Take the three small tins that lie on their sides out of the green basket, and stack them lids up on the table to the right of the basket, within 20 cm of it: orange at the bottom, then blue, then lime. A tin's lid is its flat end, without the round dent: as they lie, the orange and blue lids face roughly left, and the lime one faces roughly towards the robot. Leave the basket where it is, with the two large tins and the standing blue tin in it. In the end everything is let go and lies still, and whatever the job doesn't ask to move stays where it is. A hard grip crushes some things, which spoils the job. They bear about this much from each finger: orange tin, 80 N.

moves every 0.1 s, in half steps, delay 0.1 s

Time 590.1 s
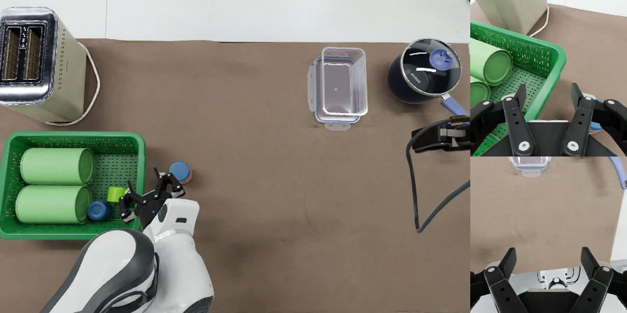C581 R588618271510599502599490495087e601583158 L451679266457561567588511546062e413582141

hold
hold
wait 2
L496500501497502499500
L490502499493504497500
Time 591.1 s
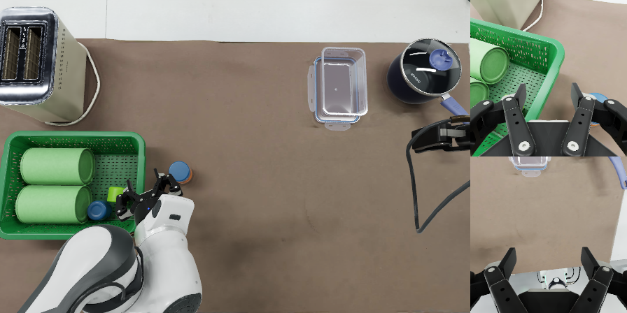C581 R588618271510599502599490495087e601583158 L451679266462567564591512541062e412582139

L434508469466530484500
L438510467466532484500
L446516461466532484500
L453520461463532483500
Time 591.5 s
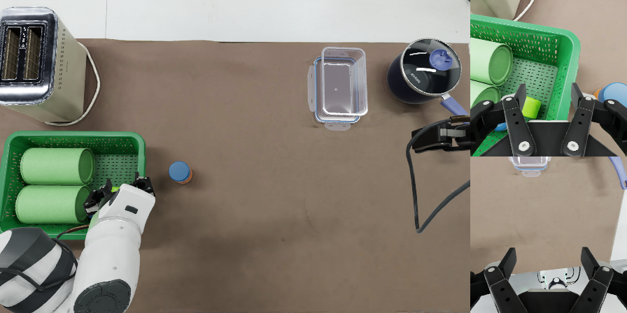C581 R588618271510599502599490495087e601583158 L440679264478581555596510525062e408582132

L458524461463532483500
L459524462460534483500
L462536463461532485500
L467544464460532486500
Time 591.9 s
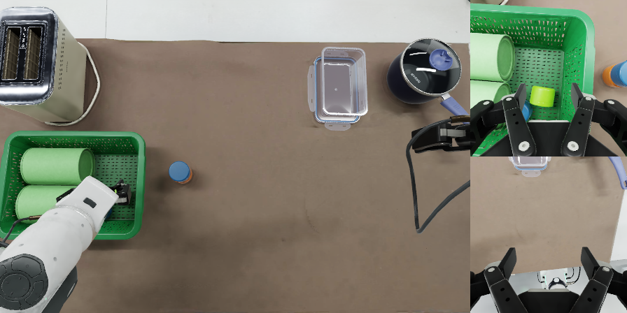C581 R588618271510599502599490495087e601583158 L430681260496592539600502506062e400581129

L484566472466526489500
L497584481470522491500
L511600491478514495500
L516610495483508499500
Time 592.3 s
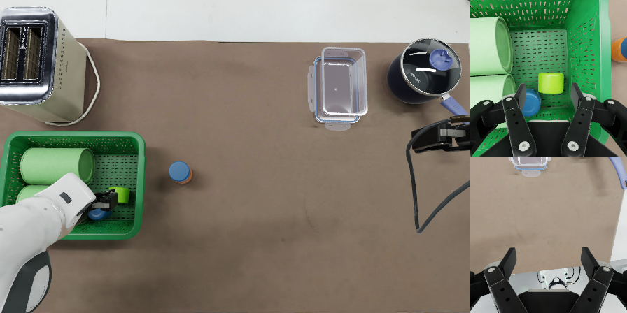C581 R588618271510599502599490495087e601583158 L425686256507596526600495493062e396581132

L516596499489504502500
L514586500494504502500
L512574500494502502500
L511564498
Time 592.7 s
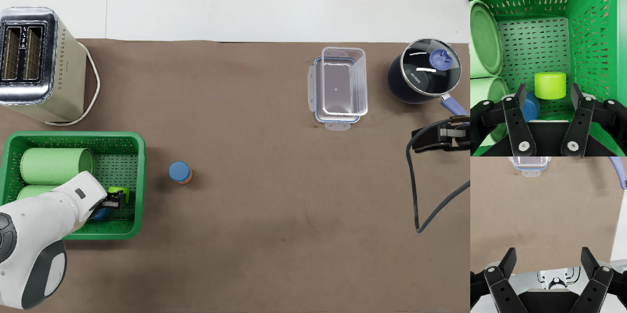C581 R588618271510599502599490495087e601583158 L426698256508597522599494491062e398581139

L509550496
L509546496
L509544496
L508546495
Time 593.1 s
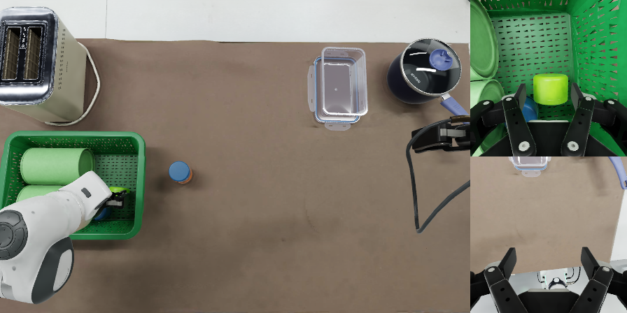C581 R588618271510599502599490495087e601583158 L426702257507597522599494491062e399581143

L508548495
L508546495
L508544495
L509544496
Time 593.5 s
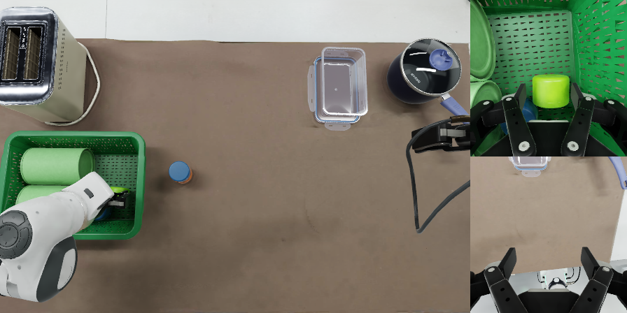C581 R588618271510599502599490495087e601583158 L426704257508597522599494491062e400581144

L508538495
L508534495
L508530495
L508528495
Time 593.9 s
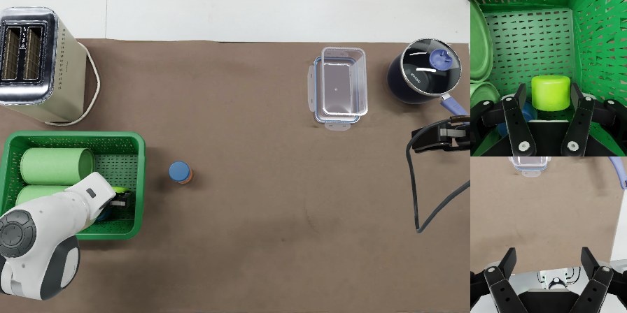C581 R588618271510599502599490495087e601583158 L426706257508597522599494491062e400582146

L508528495
L507524496
L503518498
L503510501
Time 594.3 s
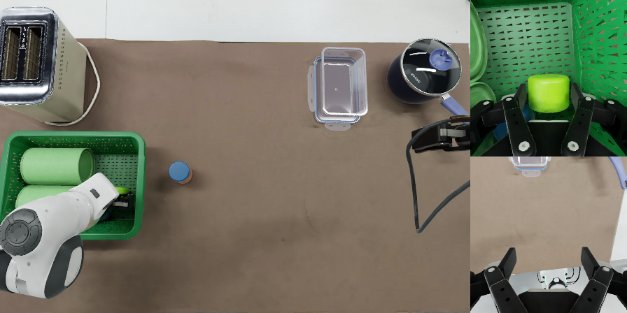C581 R588618271510599502599490495087e601583158 L427709256508598520599494491062e401582147

hold
L499494503
L499492503
L499492503
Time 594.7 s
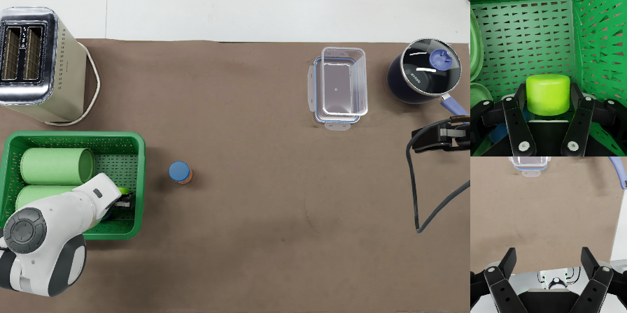C581 R588618271510599502599490495087e601583158 L427711256507598520599495490062e401582149

L501494502
L500494500
L499496498
L499496498
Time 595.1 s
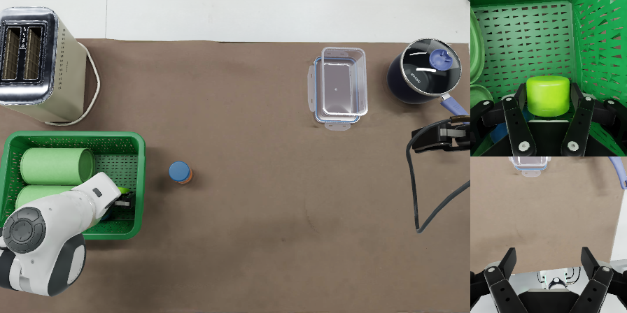C581 R588618271510599502599490495087e601583158 L427710256507598520599495490062e401582149

L499498496
L499498496
L499498496500500500460
L499498496500500500460
L499498496500500500460
L499498496500500500460
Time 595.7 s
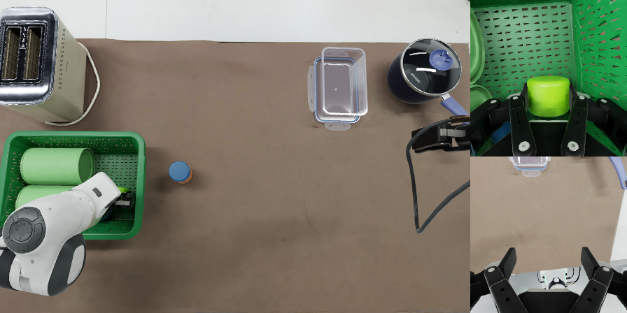C581 R588618271510599502599490495087e601583158 L427710256507598520599495490051e401582149

L499498496500500500460
L499498496500500500460
hold
hold
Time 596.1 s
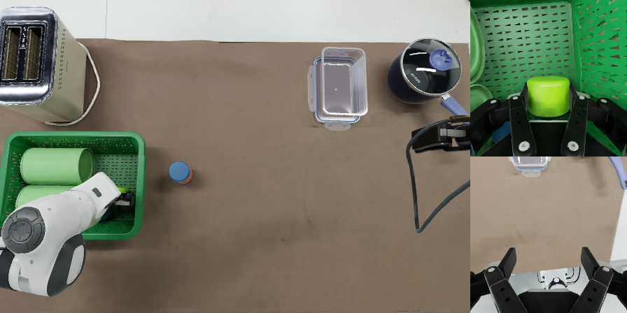C581 R588618271510599502599490495087e601583158 L427710256507598520599494490051e401582149

hold
hold
L499490498
L497478499
L496448501
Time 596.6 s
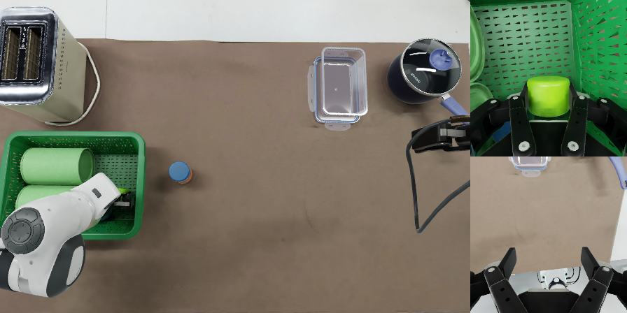C581 R588618271510599502599490495087e601583158 L427710256507598520599494490051e401582148

L494422502
L492400505499504506490
L489386509497508509490
L492396513493514519490
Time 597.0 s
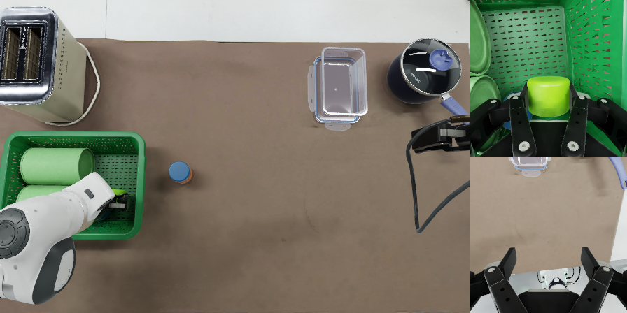C581 R588618271510599502599490495087e601583158 L428700254509598518599493489051e398581142

L495410518490520525490
L501434521487528535490
L505452526485532539490
L508462531481534541490
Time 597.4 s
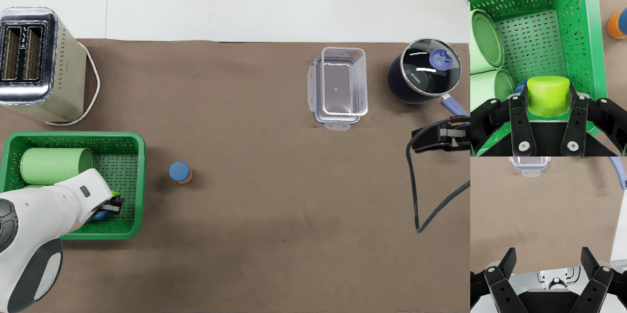C581 R588618271510599502599490495087e601583158 L428686253502599513598501480051e397581136

L510468537480534542490
L514474543480534542490
L521478546481534544490
L527486549481536544490
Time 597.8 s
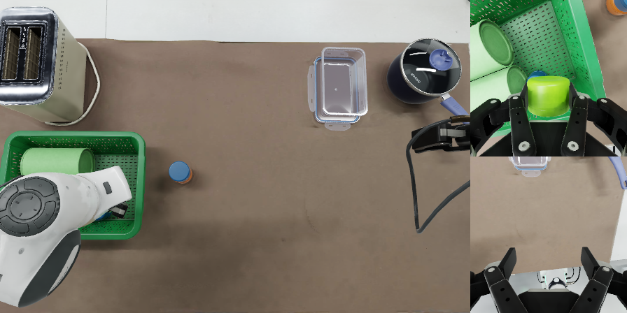C581 R588618271510599502599490495087e601583158 L430678252484599504590517460051e401581141

L533492550481536544490
L538498551481536544490
L541502552481534544490
L542504554481534544490
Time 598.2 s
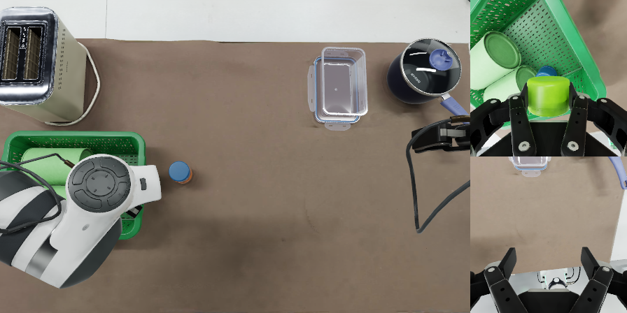C581 R588618271510599502599490495087e601583158 L435675254465594499577528442051e407583150

L543504555481536544490
L543504555480536542490
L545504554480536542490
L545502554482534543490
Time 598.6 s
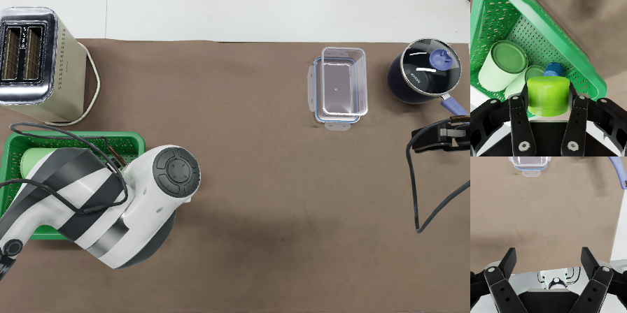C581 R588618271510599502599490495087e601583158 L441674256448585496558533426051e415586161

L547502553482534543490
L549502554484534541490
L551504553484536541490
L551504553484536541490
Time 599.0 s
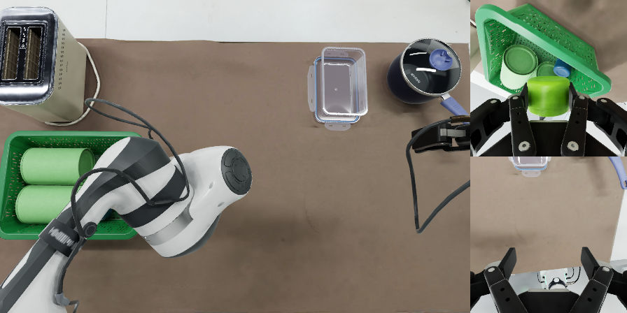C581 R588618271510599502599490495087e601583158 L447673259432574499537533413051e424591169

L550504551482536543490
L552504550485534543490
L552506550485534543490
L550514548484534541490
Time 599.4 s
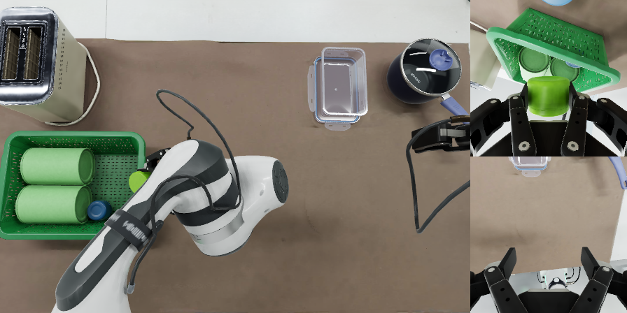C581 R588618271510599502599490495087e601583158 L453673262420560506514528405051e432598174

L548520545484536541490
L546528544484536541490
L543534541484536541490
L542538539486536540490
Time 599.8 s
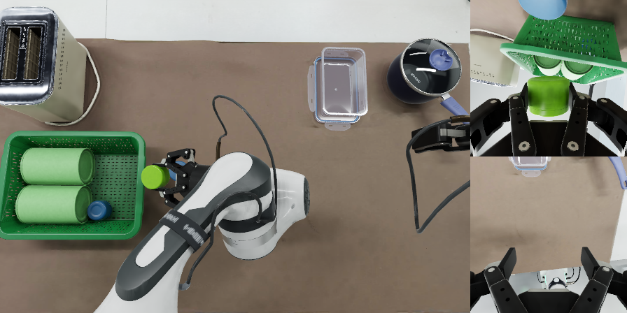C581 R588618271510599502599490495087e601583158 L459674265412545516491517402051e439604177

L544540538486536540490
L539542534488532536490
L534544530492526532490
L525536527496520524490
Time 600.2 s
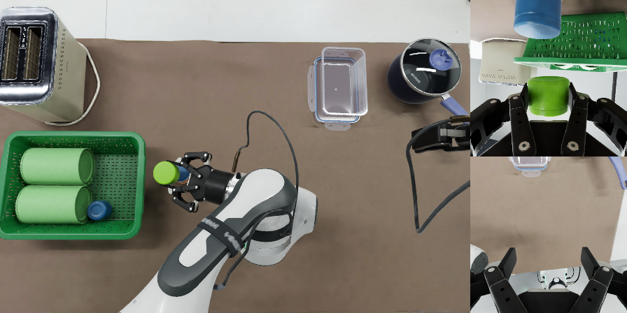C581 R588618271510599502599490495087e601583158 L463679267409533526474506403051e444608178

L516534525500514519490
L512528523502510513490
L510526522502510511490
L511526521504508509490
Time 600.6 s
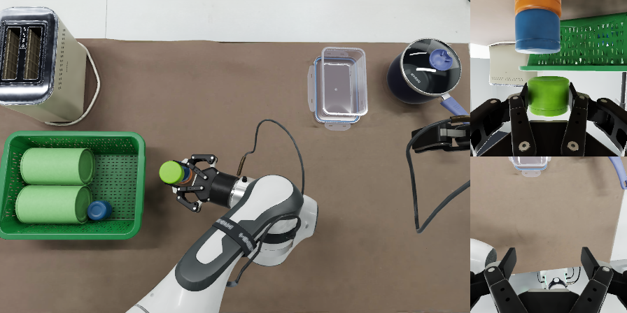C581 R588618271510599502599490495087e601583158 L465684268409527531468499405051e447612180

L511524521505508508490
L511528521505508508490
L511530521507508507490
L512526523506508506490
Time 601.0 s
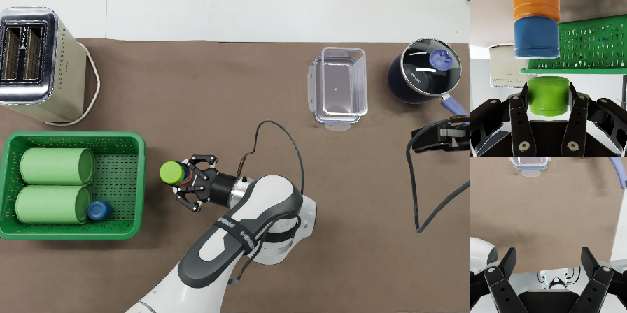C581 R588618271510599502599490495087e601583158 L465686268409527531468498405051e448613180

L514522522506508506490
L514518522508508505490
L514516522508508505490
L514514522508508505490
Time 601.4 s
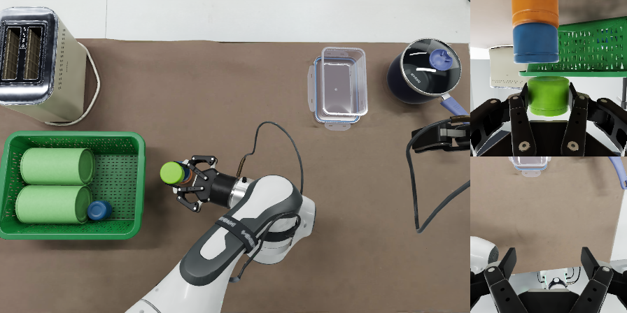C581 R588618271510599502599490495087e601583158 L465687268408526531468497405051e448613180

L512516523508508505490
L512516518507506503490
L508514512506504501490
L505506508
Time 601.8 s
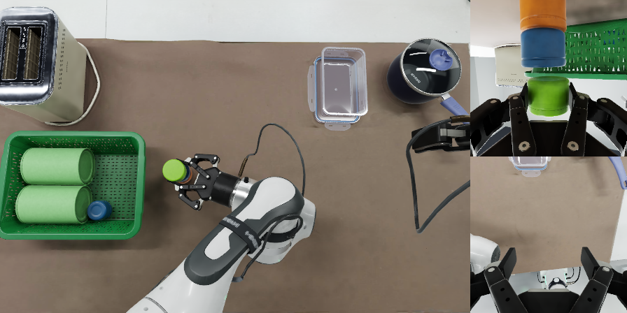C581 R588618271510599502599490495087e601583158 L466688270409524534464498407051e449614181

L503498505
L501494504
L499494503
hold
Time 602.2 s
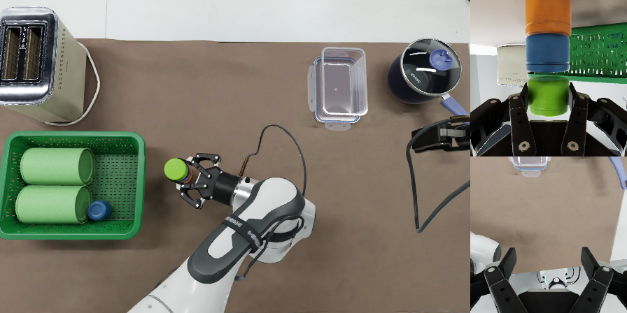C581 R588618271510599502599490495087e601583158 L467689271409523535464500407051e450615181

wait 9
L499506496
L501510494
L501512494
L501516494
L499516496
